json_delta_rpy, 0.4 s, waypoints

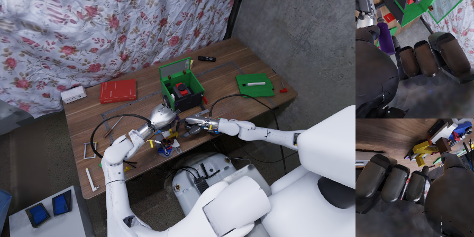R 409 135 76, -4 69 -72, -100 -8 -2, 33, tips -64 -140 232, -63 -183 231, -25 -142 141, -5 -144 132, 11 -151 128. L 425 156 230, 36 -46 -82, 52 -63 58, 20, tips -68 149 214, -69 181 219, -35 149 126, -22 154 116, -3 163 109. Camera 30 341 963, 46 -23 -86, -45 -89 0

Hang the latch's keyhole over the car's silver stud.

{"right": {"position": {"x": -1.0, "y": 21.1, "z": -4.0}, "rotation": {"roll": 0.5, "pitch": 0.9, "yaw": 0.0}, "grip": 0.38, "thumb": {"thumb_x": 0.3, "thumb_y": -0.6, "thumb_z": -0.1}, "index": {"index_x": 0.3, "index_y": 0.7, "index_z": -0.2}, "little": {"little_x": 0.0, "little_y": -0.1, "little_z": -0.1}}, "left": {"position": {"x": -0.6, "y": -0.1, "z": -0.4}, "rotation": {"roll": 0.0, "pitch": 0.0, "yaw": -0.1}, "grip": 0.00, "index": {"index_x": 0.0, "index_y": 0.1, "index_z": 0.0}}}
